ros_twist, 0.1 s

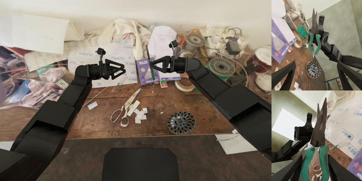R 593 -43 179, 11 99 -10, 58 -15 -80, 47. L 571 93 176, 11 -99 3, -44 -2 90, 80. Base. Camera 218 27 600, 49 1 -87, 1 -100 -1

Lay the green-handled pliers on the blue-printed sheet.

right_twist: {linear: {x: 0.022, y: 0.056, z: 0.023}, angular: {x: 0.39, y: 0.22, z: -0.21}}
right_gripper: {position: 0.041}
left_twist: {linear: {x: -0.002, y: -0.059, z: -0.013}, angular: {x: -0.02, y: 0.02, z: -0.01}}
left_gripper: {position: 0.080}
cmd_vel: {linear: {x: 0.000, y: 0.000}, angular: {z: 0.00}}
